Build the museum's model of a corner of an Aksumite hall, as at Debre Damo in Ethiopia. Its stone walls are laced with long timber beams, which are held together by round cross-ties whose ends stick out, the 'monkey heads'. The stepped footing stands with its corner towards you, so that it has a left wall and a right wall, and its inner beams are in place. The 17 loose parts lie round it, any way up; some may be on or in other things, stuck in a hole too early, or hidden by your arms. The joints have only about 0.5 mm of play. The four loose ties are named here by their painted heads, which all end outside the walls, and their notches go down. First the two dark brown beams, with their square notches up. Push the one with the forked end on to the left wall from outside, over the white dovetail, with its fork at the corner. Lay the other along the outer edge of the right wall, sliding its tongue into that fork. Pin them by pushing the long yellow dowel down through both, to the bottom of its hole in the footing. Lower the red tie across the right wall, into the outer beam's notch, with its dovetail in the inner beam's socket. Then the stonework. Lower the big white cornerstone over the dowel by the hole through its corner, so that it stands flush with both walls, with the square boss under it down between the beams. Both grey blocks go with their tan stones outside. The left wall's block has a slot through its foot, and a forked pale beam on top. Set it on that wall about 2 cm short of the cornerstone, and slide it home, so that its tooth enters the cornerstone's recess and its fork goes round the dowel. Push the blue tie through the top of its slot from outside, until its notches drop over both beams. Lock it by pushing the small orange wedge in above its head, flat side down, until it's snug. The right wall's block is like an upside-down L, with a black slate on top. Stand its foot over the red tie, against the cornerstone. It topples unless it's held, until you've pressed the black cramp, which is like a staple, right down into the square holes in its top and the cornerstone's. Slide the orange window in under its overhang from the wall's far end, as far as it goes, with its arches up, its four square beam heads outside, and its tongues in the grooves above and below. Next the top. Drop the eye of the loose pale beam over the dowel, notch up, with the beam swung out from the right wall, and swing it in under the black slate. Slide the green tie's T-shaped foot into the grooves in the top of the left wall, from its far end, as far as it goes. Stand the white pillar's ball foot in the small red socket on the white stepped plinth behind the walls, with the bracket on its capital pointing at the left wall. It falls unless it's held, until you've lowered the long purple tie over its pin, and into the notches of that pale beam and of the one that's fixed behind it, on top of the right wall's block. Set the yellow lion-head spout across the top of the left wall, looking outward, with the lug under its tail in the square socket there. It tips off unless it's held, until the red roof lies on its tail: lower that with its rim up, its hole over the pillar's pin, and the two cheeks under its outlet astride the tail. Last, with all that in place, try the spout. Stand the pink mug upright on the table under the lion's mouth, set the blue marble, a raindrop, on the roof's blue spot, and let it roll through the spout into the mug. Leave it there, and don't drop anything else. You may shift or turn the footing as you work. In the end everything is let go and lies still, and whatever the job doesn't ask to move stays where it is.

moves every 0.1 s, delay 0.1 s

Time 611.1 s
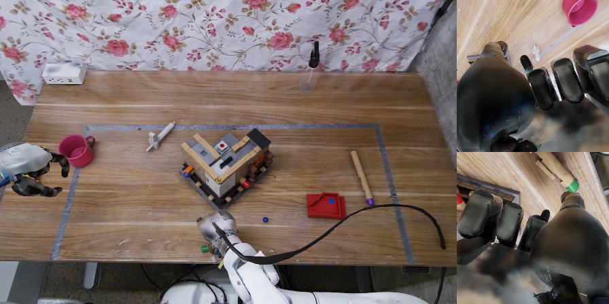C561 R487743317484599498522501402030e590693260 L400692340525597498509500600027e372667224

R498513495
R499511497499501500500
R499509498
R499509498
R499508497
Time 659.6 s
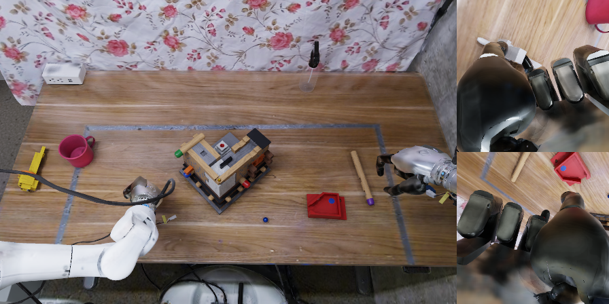C561 R596692339475597498508500400030e622663222 L435747341450586493500508600026e385653278

L504486502
L506481505
L507476507
L508474508
L506480508
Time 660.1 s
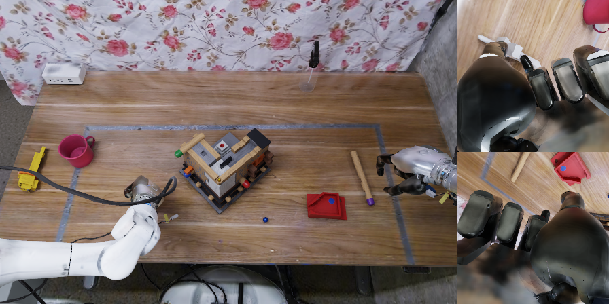C561 R596692339475597498508500400030e622663222 L438741340449586492499509600027e385652279

L503488507
L500494505
L500495504
L500495504
L500495504
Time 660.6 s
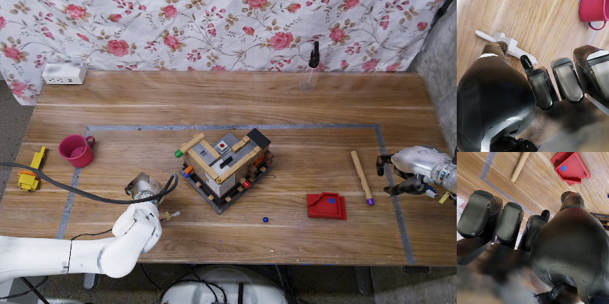C561 R596692339475597498508500400031e622663222 L438739341450586493500508600027e385650279

L500496503
L500498502
hold
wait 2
R501502501501505504500 L505486498499494497500
R502504501502509509500 L510472497497488494500
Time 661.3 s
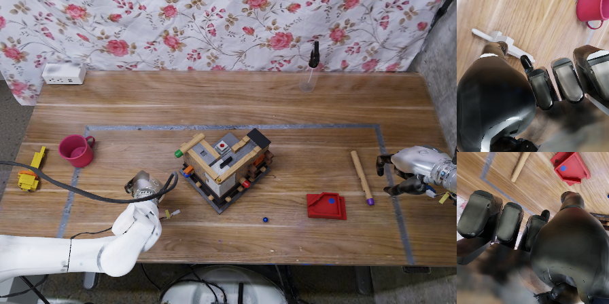C561 R596692339473596499506501400031e621665220 L438738341450586490496509599027e385649280

R502508500502512511500 L513464499497485492500
R503509501503513510500 L511463499498484491500
R502511501503513509500 L506464495497484491500
R502512501503512509500 L503464494497484491500e504462512
R503513501503513509500 L501466497497487489500e493468498
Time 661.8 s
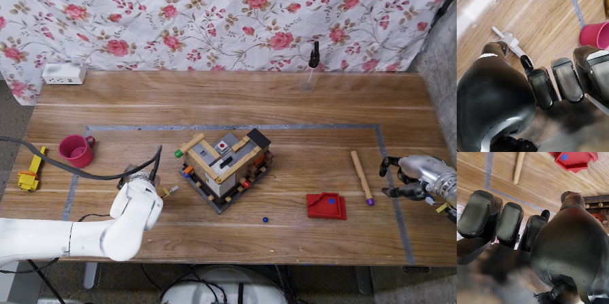C561 R597697340458590512484505401031e616676212 L441723335470590469469522593027e385642282

R504514501502513509500 L500467502498490486500
R503515501502513508500 L497474501498491483500
R503515501502514507500 L494483496498491482500
R502517501502514507500 L491491491497492482500
R502517501502514507500 L490493491498492482500e477498455
